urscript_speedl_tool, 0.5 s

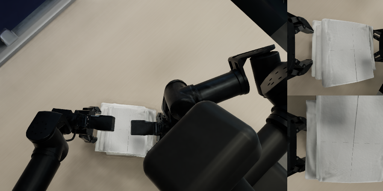R 58 1153 61, -17 99 1, 3 0 100, 84. L -168 1127 79, 30 95 -3, -11 0 -99, 84. Camera 1168, 0 99 17, 100 0 0

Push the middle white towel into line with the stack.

speedl(in_tool([0.000, 0.000, 0.000, 0.00, 0.00, 0.00]), a=5) # right
rq_move(55) # right
speedl(in_tool([0.050, -0.001, 0.011, 0.00, 0.00, 0.00]), a=5) # left
rq_move(55) # left
